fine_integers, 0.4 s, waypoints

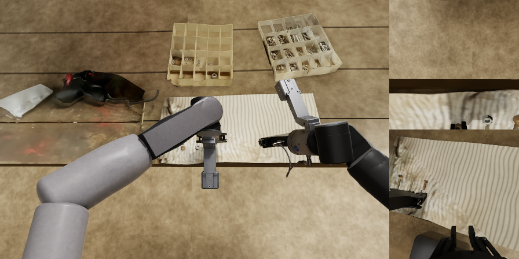R 505 -185 111, 40 28 -87, 24 -95 -20, 20. L 546 -42 12, 22 -9 -97, 1 100 -9, 10. Camera 156 -7 858, 46 2 -89, 1 -100 -2
50542,-18500,11100,-28067,-2859,-6378,1960,54635,-4174,1173,44,29125,-1329,966

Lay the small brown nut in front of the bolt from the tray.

50624,-18432,11018,-28174,-2812,-6363,1956,54847,-4028,1321,23,29077,-1284,270
